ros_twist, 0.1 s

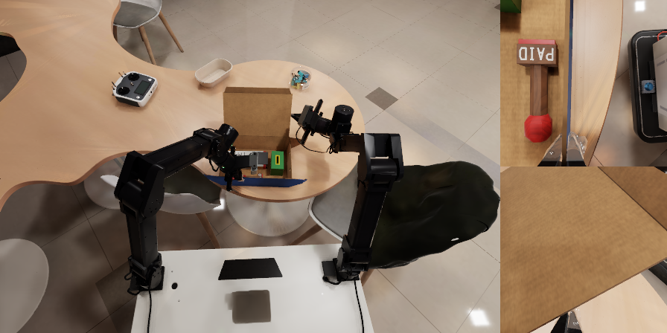R 524 -186 142, 58 80 -15, 74 -44 51, 0. L 312 19 58, -5 -42 -91, -100 10 1, 3. Camera -145 12 875, 53 -3 -85, -5 -100 1

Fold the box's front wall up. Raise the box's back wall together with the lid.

right_twist: {linear: {x: -0.094, y: 0.010, z: 0.037}, angular: {x: -0.10, y: -0.60, z: 0.01}}
right_gripper: {position: 0.000}
left_twist: {linear: {x: 0.000, y: 0.000, z: 0.000}, angular: {x: 0.01, y: -0.04, z: 0.01}}
left_gripper: {position: 0.000}
